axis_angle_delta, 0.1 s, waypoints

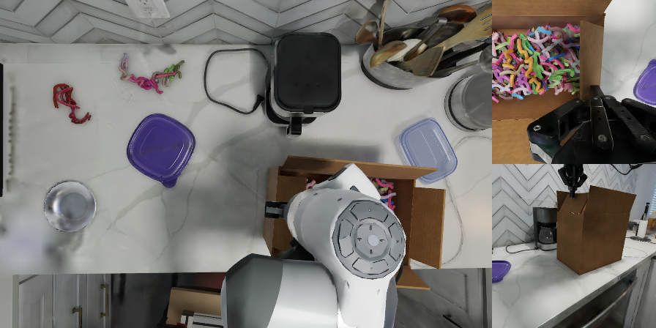R 494 39 310, -3 2 -100, -5 100 2, 0. Camera 542 154 967, 3 -2 -100, 15 -99 3

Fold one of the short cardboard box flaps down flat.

position: -0.2 -2.8 -2.9; rotation: -0.56 -0.83 -0.07 2.0
